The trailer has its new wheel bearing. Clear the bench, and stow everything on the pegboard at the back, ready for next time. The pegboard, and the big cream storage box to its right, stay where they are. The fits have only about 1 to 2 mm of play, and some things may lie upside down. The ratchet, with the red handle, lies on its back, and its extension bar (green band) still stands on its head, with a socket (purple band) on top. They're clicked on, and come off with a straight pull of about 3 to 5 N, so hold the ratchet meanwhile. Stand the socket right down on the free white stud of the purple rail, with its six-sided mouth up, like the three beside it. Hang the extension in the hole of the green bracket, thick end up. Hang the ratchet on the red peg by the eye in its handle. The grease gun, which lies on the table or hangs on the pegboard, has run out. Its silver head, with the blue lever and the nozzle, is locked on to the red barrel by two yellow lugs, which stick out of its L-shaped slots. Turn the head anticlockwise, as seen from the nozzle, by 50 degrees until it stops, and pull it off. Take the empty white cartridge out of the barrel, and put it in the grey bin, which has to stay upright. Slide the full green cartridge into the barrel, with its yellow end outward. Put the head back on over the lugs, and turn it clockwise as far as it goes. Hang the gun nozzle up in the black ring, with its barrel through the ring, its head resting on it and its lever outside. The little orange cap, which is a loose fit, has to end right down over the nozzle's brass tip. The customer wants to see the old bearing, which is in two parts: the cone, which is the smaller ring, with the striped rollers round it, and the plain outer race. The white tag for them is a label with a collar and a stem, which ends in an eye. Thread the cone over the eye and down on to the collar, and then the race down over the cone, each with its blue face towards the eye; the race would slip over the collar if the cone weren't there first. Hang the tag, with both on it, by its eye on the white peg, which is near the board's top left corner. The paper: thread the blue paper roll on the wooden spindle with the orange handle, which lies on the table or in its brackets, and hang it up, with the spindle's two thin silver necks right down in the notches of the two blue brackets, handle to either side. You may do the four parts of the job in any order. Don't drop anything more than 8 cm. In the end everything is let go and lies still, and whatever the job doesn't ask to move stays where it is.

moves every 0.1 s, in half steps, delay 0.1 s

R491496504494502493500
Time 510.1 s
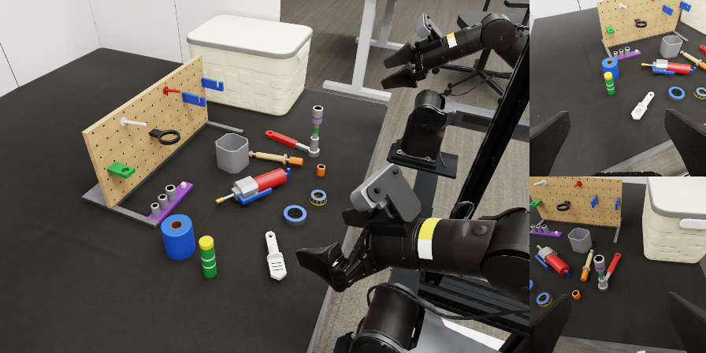C539 R572601468419553525530500595100 L523601341433550556567508573100

R481490507488502486500
R453486518477506473500
R428482526468510462500
R401492533464514455460
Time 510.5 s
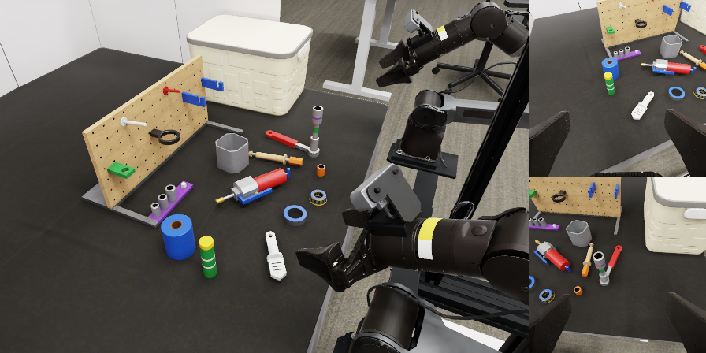C539 R567601470429567521533506594100 L523601341433550556567508573100

R383504535464516453460
R372532533468518452460
R369556536473518449478
R373582529477518450492
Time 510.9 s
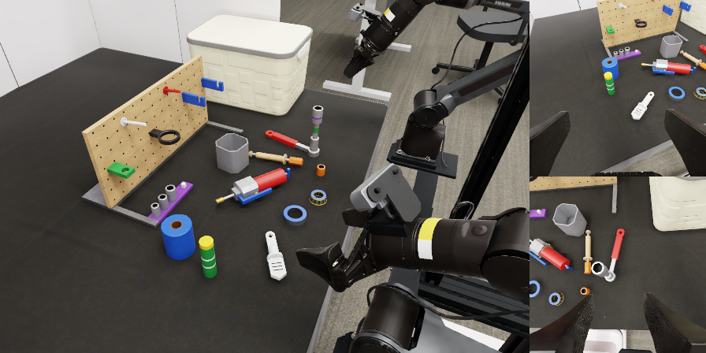C539 R547606475455589509544513589045 L523601341433550556567508573100

R378600524480518451500
R393618516485518454500
R406628511487516456500
R427624505490514461500
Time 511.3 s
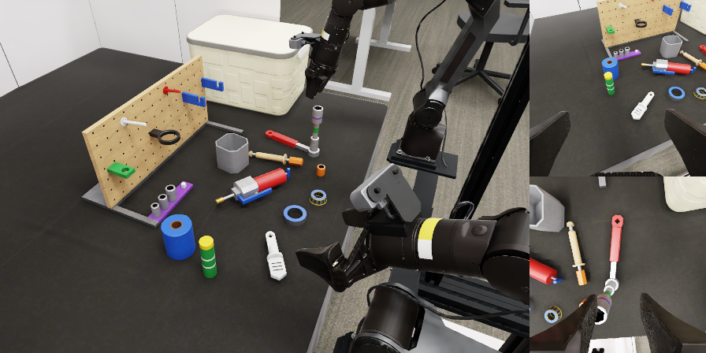C539 R529626478485599501556508583044 L523601341433550556567508573100

R441618504494512467500
R461586501498508476500
R476558502501506485500
R486526501501504494500
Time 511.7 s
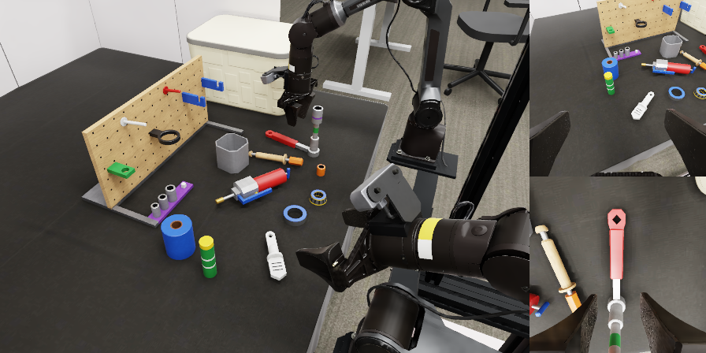C539 R523643478502600498561501579044 L523601341433550556567508573100

R490510502
R493502504
R495502503
R495502503
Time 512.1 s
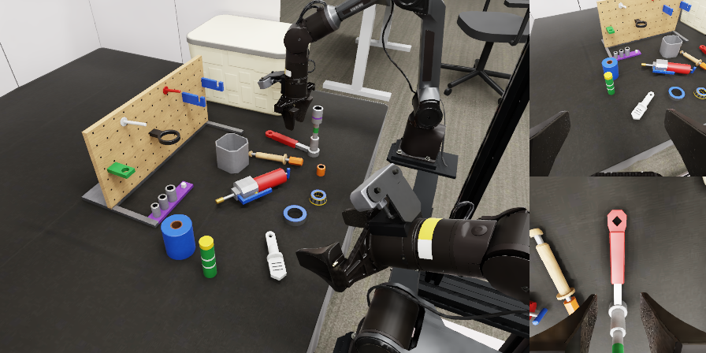C539 R522644478502600498562500579044 L523601341433550556567508573100

R497502503
hold
hold
hold
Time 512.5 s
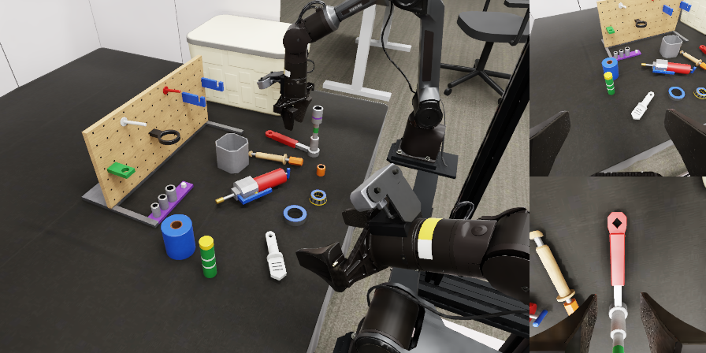C539 R522644478502600498562500579044 L523601341433550556567508573100

hold
R503514497500498498500
R507528496
R509552496
R511572495
R511574495
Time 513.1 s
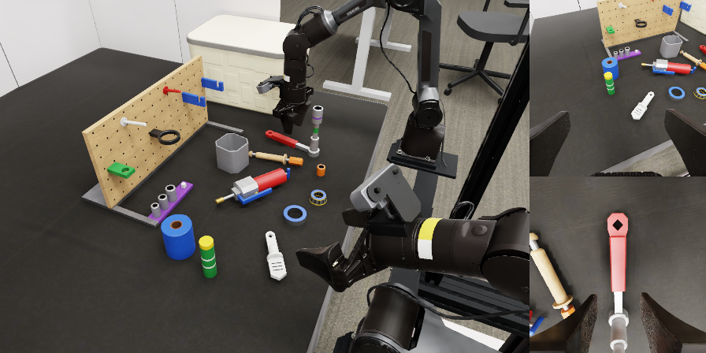C539 R521650478502600498562500579044 L523601341433550556567508573100

R509568496
R509548496
R510532498
R510518498
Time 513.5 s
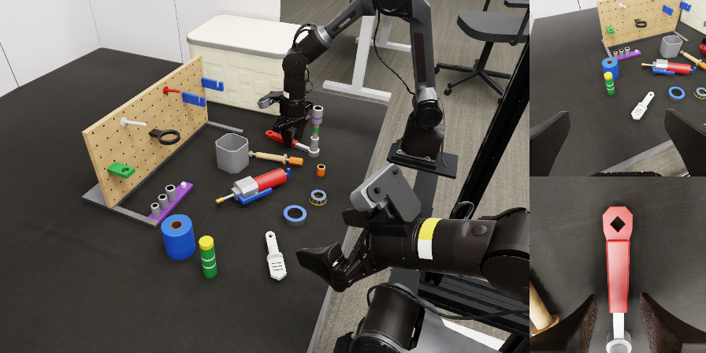C539 R522659478502600498562500579044 L523601341433550556567508573100

R510510498
R508504498501500498481
R504502499501500498481
R503502497501500498466
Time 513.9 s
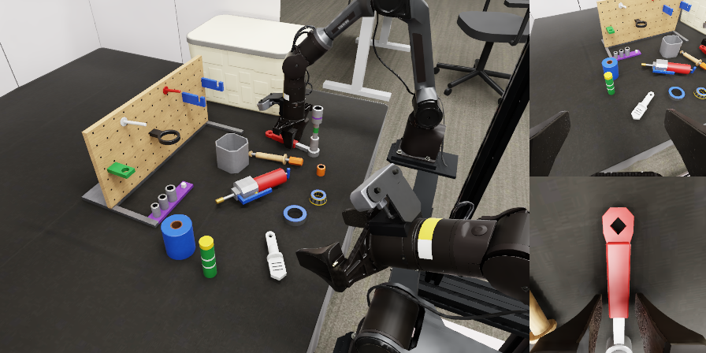C539 R521660478502600499562500579026 L523601341433550556567508573100

R505502497500498498474
R503500497500498498481
R503500497500498498481
R505502497500500498481
R503488497 L501494514506502490500
R503476497 L503488530510506481500
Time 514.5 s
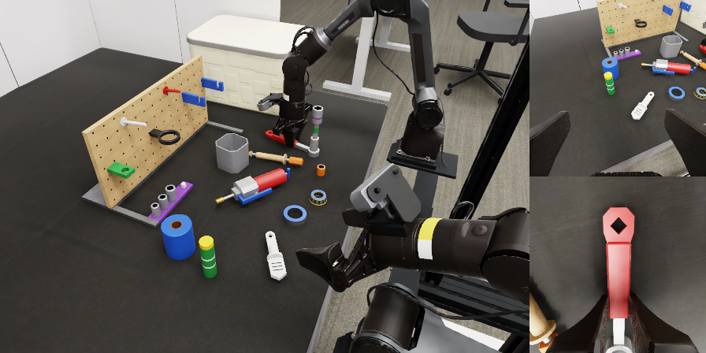C539 R522660478502600499562499579020 L523601341435551556568507573100

R488450486496502509490 L505476561521508460500
R476426477495506520490 L505464587529512443500
R445408454490512544490 L497456606537510433460
R424402434486518561490 L491450613540506428460
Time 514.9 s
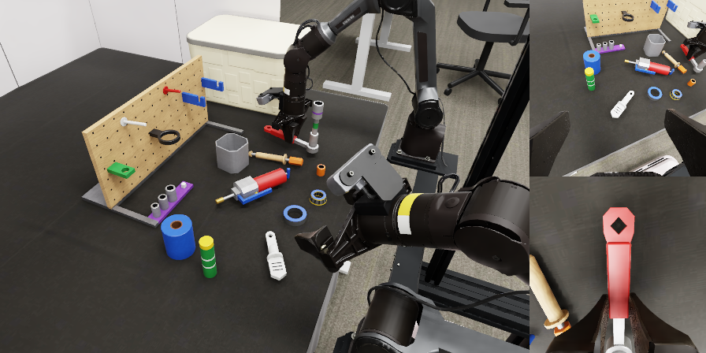C539 R518651475494600498563506578020 L524598352453560565570481569085

R408400418483520572490 L481452616540498426461
R401400409482522577490 L473456616537494425480
R404396402480522579490 L465462616535492424493
R407392399477522582490 L458464615533488424500
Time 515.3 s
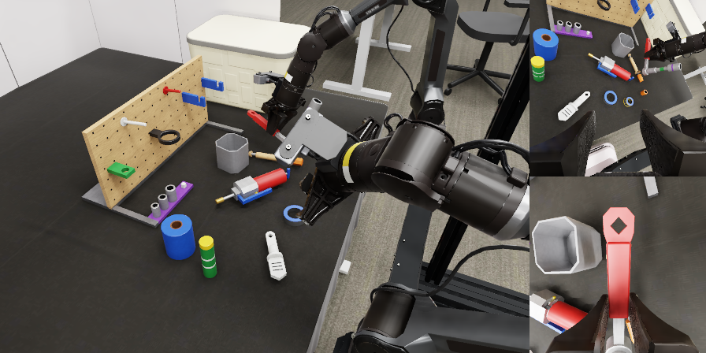C539 R503637461455589492561537570020 L521592370479562576552442562046

R419386398475520582490 L448474614531484424500
R430382398473518583490 L441484613527480423500
R449376401469516582490 L440496601522480431500
R467370407464514581490 L444502590518480438500
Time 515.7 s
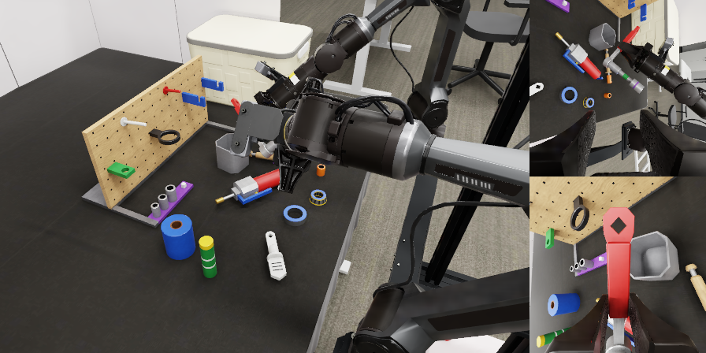C539 R491622442422561487543568559020 L512590388498557582514419556046

R492364417460512580490 L458504566514484455500
R511360425457508578490 L472500546509490471500
R525368444459506570490 L484498527507494486500
R534378461462504563490 L492496516504496493500
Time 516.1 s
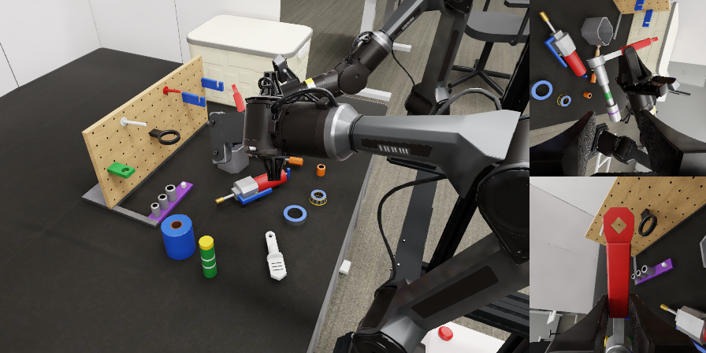C539 R492603426404520481511591540020 L506592396503553585494415553046

R530404480470504546490 L496494509
R523426494478504534490 L496494507
R514448505487504522490 L496496507
R509462510491504515490 L496496507
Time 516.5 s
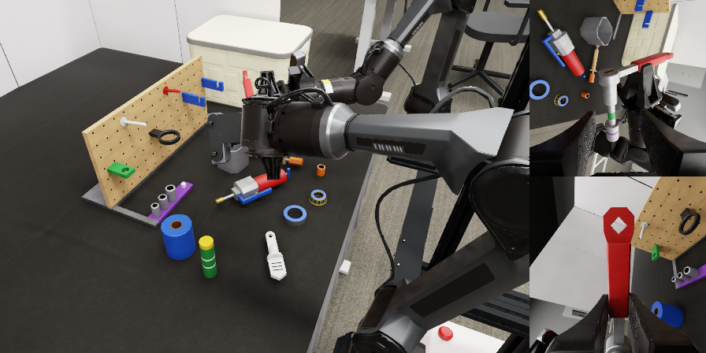C539 R495596423402504480498595532020 L506592397503552585493415552046

R505468511492504510490 L498496507
R504470509494504510490 L499496504
R504472509494502510490
R504470509494502510490
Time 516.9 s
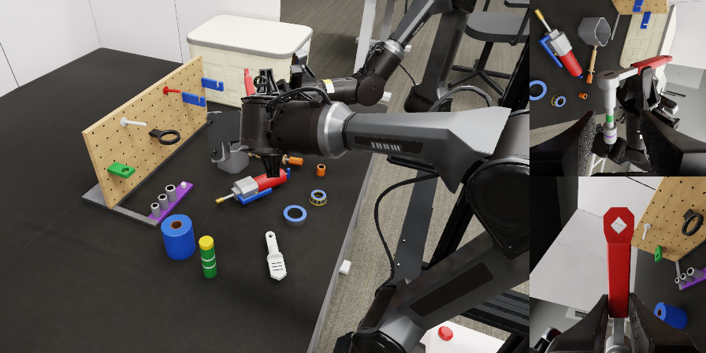C539 R495595423402503480497595531020 L506591397502552586492415552046

R504476507496502507490
R501486506
R501494504
hold
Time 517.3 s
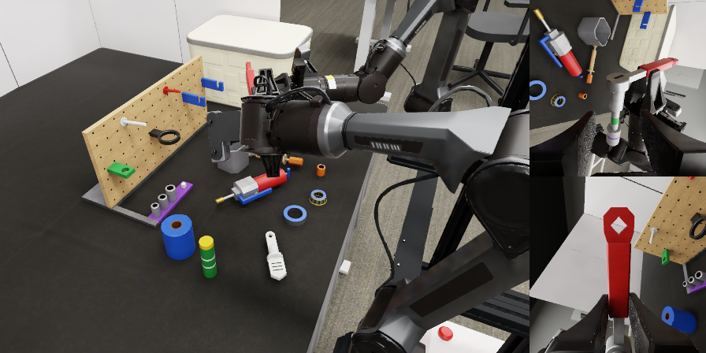C539 R496592424402499481494595529020 L506591397503552586492415552046

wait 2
L502512508499502502500
L504522517497502505500
L505532536496502509500
L504542550497500511500
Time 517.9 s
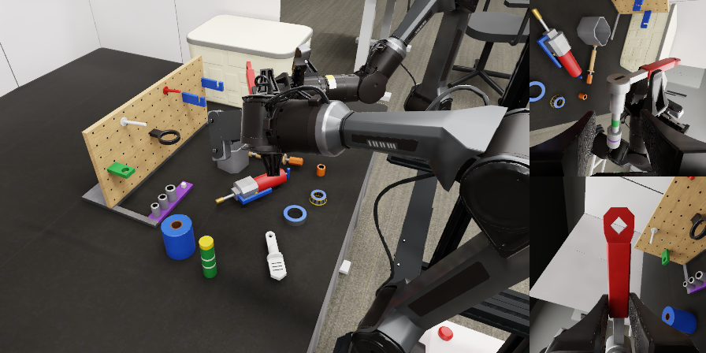C539 R496592424402499481494595529020 L506593401502552585494415552046

L503540553497498511500
L500532549498498511500
L498524533500500508500
L497516523
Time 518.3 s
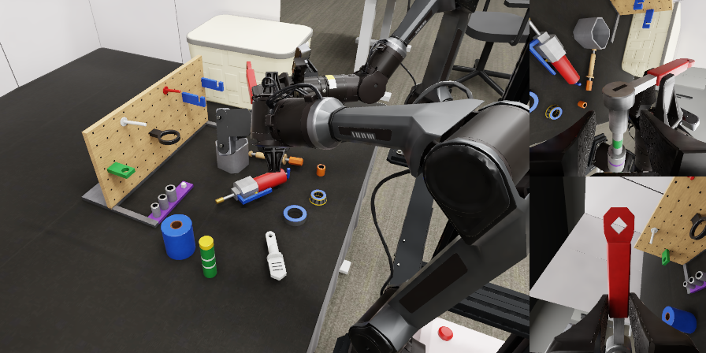C539 R496592424402499481494595529020 L507599410499553585498415553046

L498508511
L501504504
L500502500499500502481
L500502500498500500481
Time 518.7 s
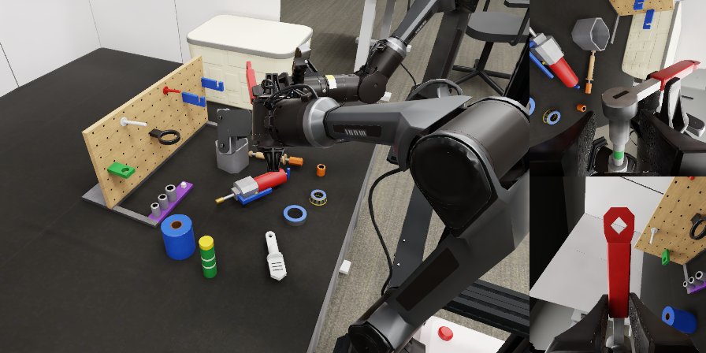C539 R496592424402499481494595529020 L507599411499553585498415553032

L500500498500500500464
L501500498500500500472
L501502496498500500479
L501502498498500500479
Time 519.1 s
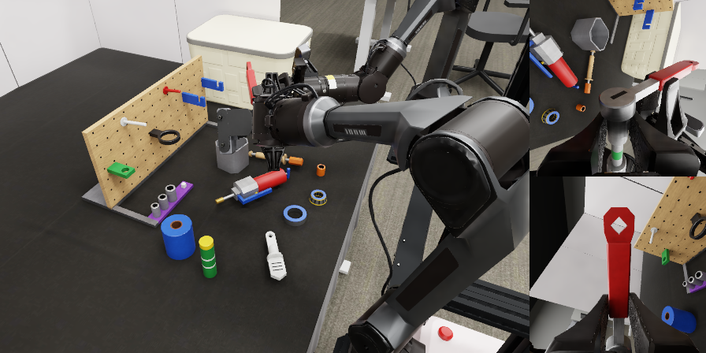C539 R496592424402499481494595530020 L507599411499553585497415553022

L500502498498500500479
R498498500 L505502497500502500490
R497496503 L510502498500504498490
R497494505499502502490 L520504499499508496490
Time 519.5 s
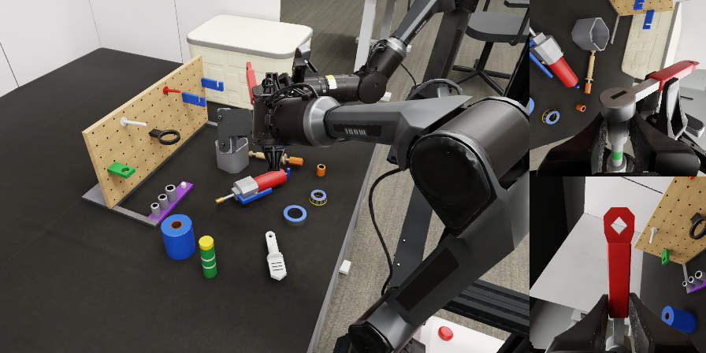C539 R496592424402500481494595530020 L507599411499553585497415553022

R496490507497504503490 L531506499499512494490
R494488510497504505490 L539506499498514492490
R492486510497506505490 L549506498498518490490
R493484512495506505490 L551506498498520490490
R491484513495506505490 L555506497497520488490
R491484513495506505490 L547506497498518490490
R493484512497506505490 L532506496499512494490
R494492508 L518502500501506496490
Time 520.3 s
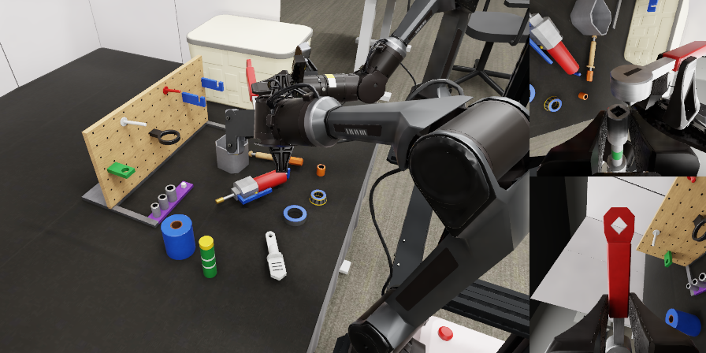C539 R495590425402497483492596527020 L513600410508554584498416554022

R495498505 L513498501
R495498505 L511496502
R495500503 L511496502
R497502503 L509496502
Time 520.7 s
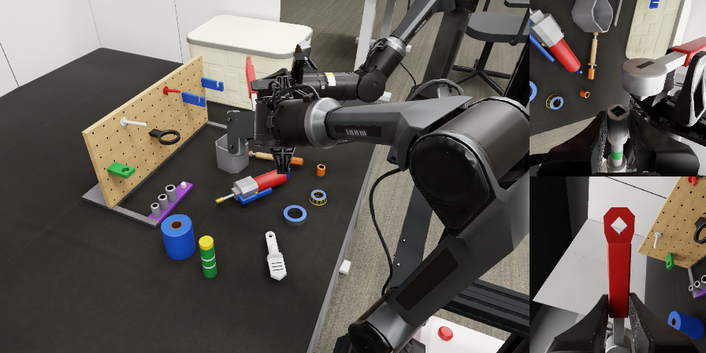C539 R495589426401496484492596527020 L513601410509554584499416555022

L507496502
R500504500 L504498501
R500504500
R500504498
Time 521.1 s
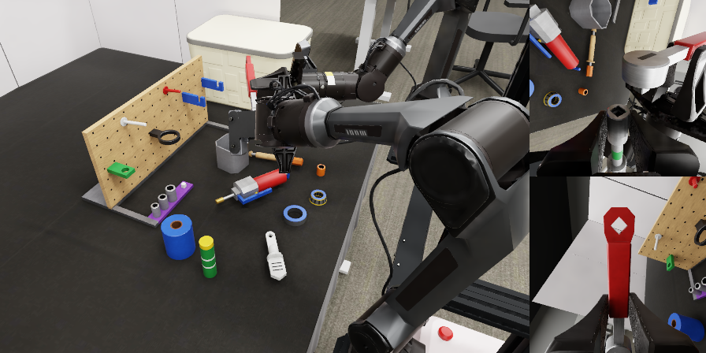C539 R495589426401496484492596527020 L514600411510554584498416554022

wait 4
R486512503510504500490
R475522506520508497490
R448540521542518494490
R426554535558526492490
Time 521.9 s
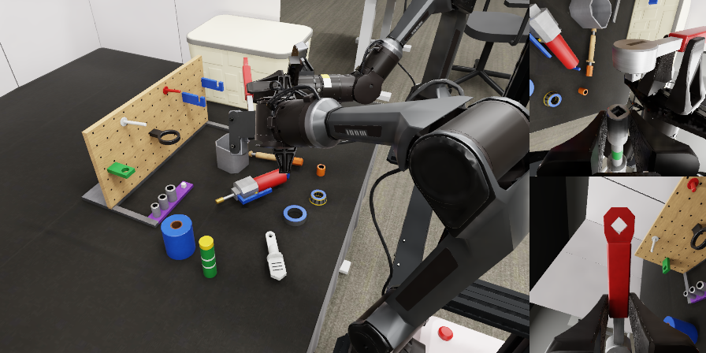C539 R491592427401499488494593537020 L514600411510554584498416554022

R411570551569530489490
R409580559572532484490
R414586570574534482490
R420586575575534480490
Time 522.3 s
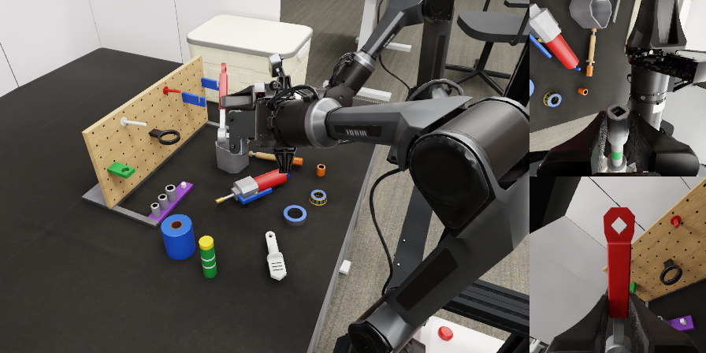C539 R476604435400507506509570571020 L514600411510554584498416554022

R430586583575532478490
R437582587575532478490
R452574588570530477490
R461568584569530477490
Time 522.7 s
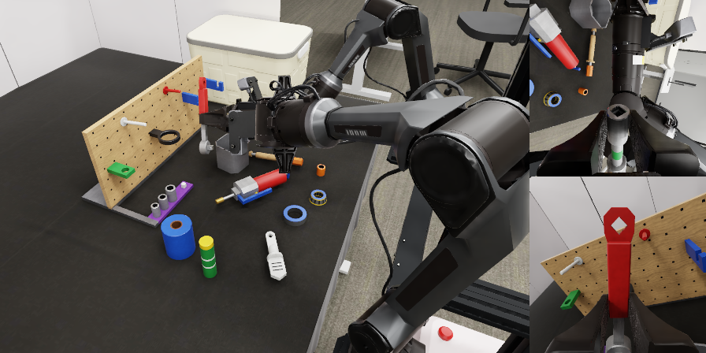C539 R464620448405514527530533590020 L514600411510554584498416554022

R472550569555524480490
R477536557542518486490
R477518541525510492490
R472508529514506499490
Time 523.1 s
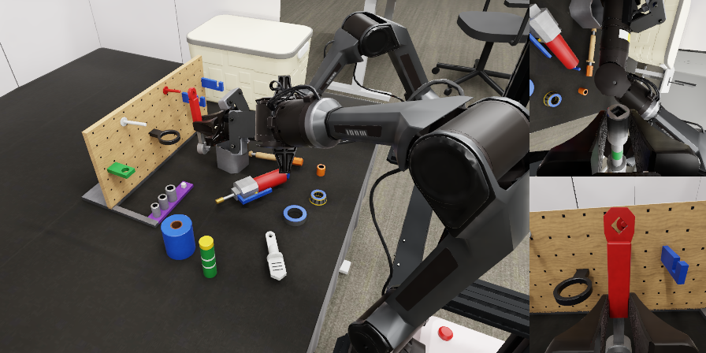C539 R459629458410514541542504591020 L514600411510554584498416554022

R476500520506504501490
R481500513
R489500507
R495502503
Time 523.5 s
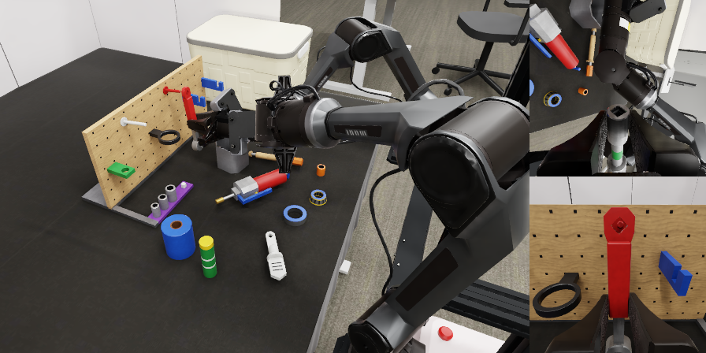C539 R456629460410513542543502590020 L514600411510554584498416554022

hold
hold
hold
hold
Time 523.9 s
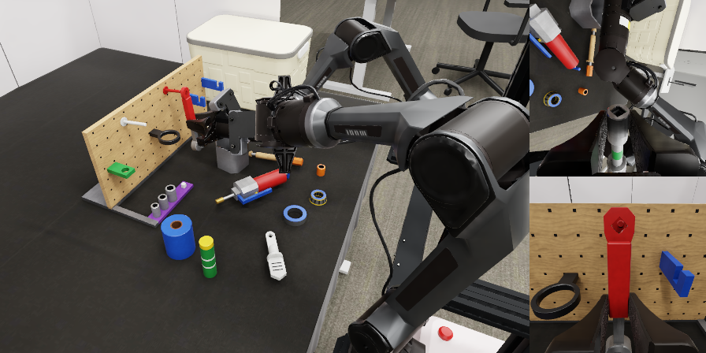C539 R456629461410513542543502590020 L514600411510554584498416554022

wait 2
R500498500
R499498502
R495500503
R491498504
R490498502
R492500502
